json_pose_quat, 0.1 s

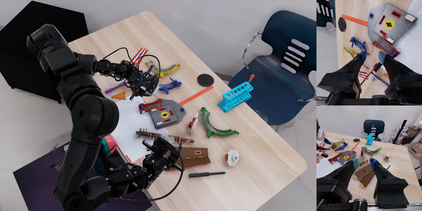R 225 -226 204, 92 29 -26, 30 -95 0, 27. L 319 64 111, 52 -17 -84, -84 -28 -46, 31. Camera -98 -572 1094, 33 47 -82, 83 -56 1
{"right": {"position": [0.225, -0.226, 0.204], "rotation": [0.093, -0.785, -0.123, -0.600], "gripper": 0.027}, "left": {"position": [0.319, 0.064, 0.111], "rotation": [0.099, -0.755, 0.591, -0.266], "gripper": 0.031}}

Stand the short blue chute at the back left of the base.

{"right": {"rotation": [0.093, -0.784, -0.124, -0.601]}, "left": {"position": [0.339, 0.072, 0.117], "rotation": [0.124, -0.716, 0.649, -0.228], "gripper": 0.030}}
